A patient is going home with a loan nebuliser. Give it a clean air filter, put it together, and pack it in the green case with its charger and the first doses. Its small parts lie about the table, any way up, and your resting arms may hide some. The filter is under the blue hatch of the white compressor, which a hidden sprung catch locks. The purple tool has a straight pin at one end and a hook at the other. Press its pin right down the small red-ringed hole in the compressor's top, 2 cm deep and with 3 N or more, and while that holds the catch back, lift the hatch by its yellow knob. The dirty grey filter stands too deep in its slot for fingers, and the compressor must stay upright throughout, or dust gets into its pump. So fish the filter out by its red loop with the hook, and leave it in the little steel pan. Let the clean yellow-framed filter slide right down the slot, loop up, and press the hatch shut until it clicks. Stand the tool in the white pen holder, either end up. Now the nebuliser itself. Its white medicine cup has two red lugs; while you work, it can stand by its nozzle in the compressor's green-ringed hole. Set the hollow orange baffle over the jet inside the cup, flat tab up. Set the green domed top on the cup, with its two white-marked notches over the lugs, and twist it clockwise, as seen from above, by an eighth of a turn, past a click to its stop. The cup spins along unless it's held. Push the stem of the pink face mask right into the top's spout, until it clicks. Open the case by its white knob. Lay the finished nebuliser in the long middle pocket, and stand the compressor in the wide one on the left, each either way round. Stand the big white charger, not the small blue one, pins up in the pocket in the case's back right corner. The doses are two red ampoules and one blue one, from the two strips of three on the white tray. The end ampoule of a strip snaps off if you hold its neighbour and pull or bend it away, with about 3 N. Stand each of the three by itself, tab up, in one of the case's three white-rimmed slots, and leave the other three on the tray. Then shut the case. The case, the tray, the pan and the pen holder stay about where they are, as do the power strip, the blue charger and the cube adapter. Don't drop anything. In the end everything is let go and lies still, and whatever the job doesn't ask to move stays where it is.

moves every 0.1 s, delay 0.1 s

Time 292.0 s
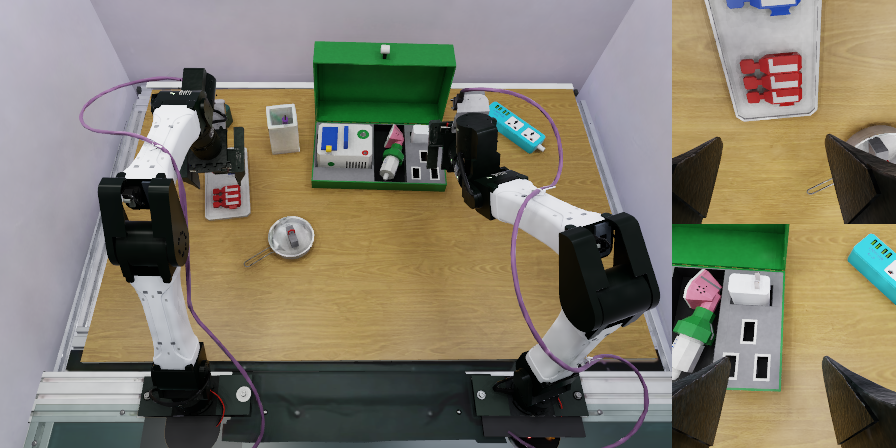C560 R569699408501547588600493503078 L443719403499597524599498511082

R541495413468492494505 L502500492492496501500
R540497411467491496500 L502497490494498501500
R538494410467491498500 L502497491495499501500
R533489417471491500500 L502499492495499501500
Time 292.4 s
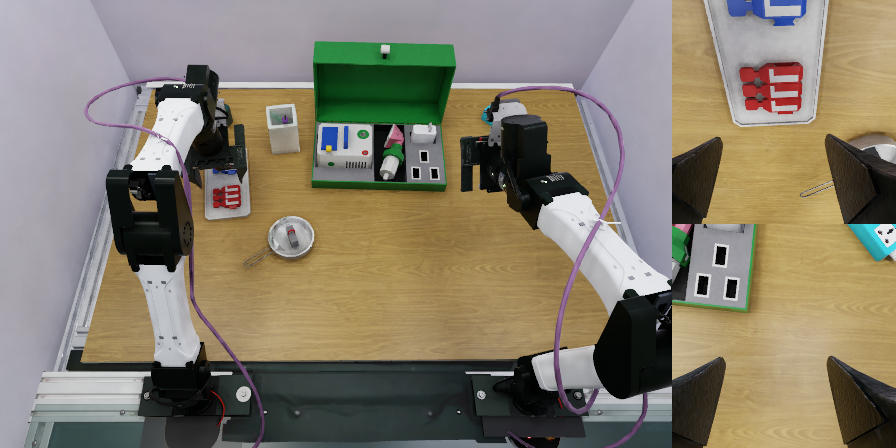C560 R581695388499565576599492509081 L443719403499598522599498513082

R527482424475491502500 L502500492495499501500
R519485438480492503500 L502500493496499501500
R512490449483493503500 L501501495
R504495466488494503500 L500501497
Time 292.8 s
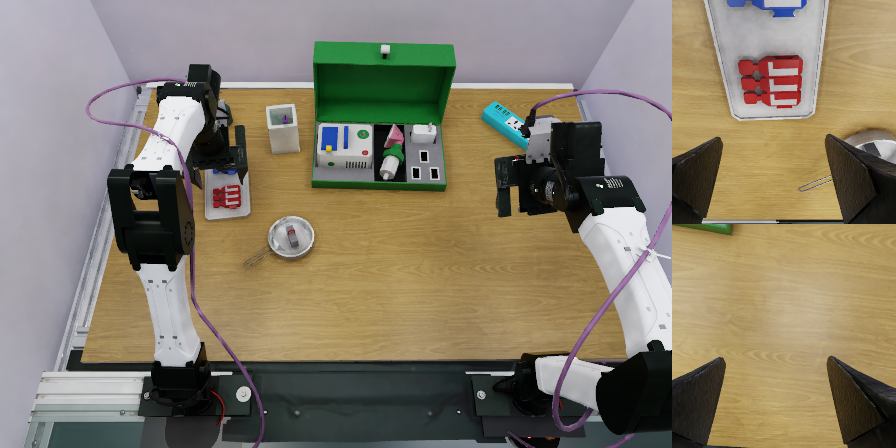C560 R589690369494578562599497514081 L443719401498598518599500514082

R500497478491495502500
R498495487495497502500
R499492493498498501500
R500491496
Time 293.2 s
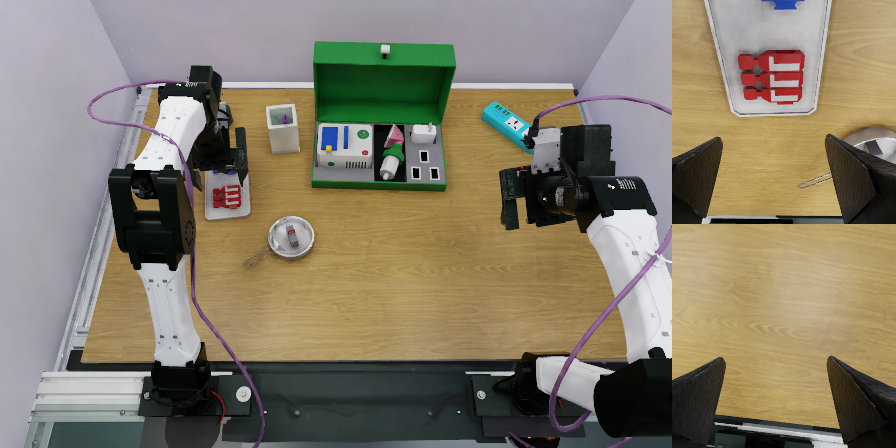C560 R589691366491582557599499517081 L443719401498599517599500514082

R500491497
R500492498
R501496498
R501499498
